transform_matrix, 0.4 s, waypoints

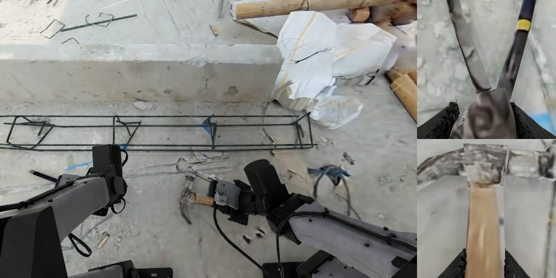R 189 -7 20, 17 68 -71, 97 -22 2, 26. L 212 356 14, 6 65 -75, 99 -10 0, 42. Camera 68 35 641, 46 -4 -89, -4 -100 2
right matrix: 0.143 0.975 0.172 0.189 0.695 -0.222 0.683 -0.007 0.704 0.021 -0.710 0.020; gripper: 0.026
left matrix: 0.079 0.995 0.065 0.212 0.749 -0.102 0.655 0.356 0.658 -0.003 -0.753 0.014; gripper: 0.042

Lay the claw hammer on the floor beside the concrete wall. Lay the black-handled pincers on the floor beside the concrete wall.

right matrix: 0.150 0.977 0.151 0.179 0.666 -0.213 0.715 -0.004 0.731 -0.007 -0.683 0.011; gripper: 0.000
left matrix: 0.059 0.998 0.032 0.202 0.712 -0.065 0.699 0.363 0.699 -0.019 -0.715 0.008; gripper: 0.000
